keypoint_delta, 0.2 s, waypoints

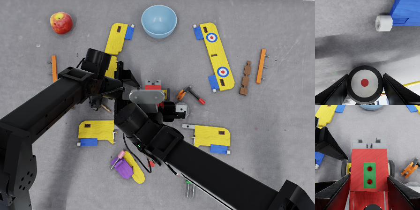R -12 668 243, 2 64 77, 100 0 -2, 44. L -62 742 290, 64 76 12, 3 -18 98, 44. Camera 766, 0 95 32, 100 0 0

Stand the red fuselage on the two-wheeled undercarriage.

R500507501511499500486500500 L500500500500502488500498512
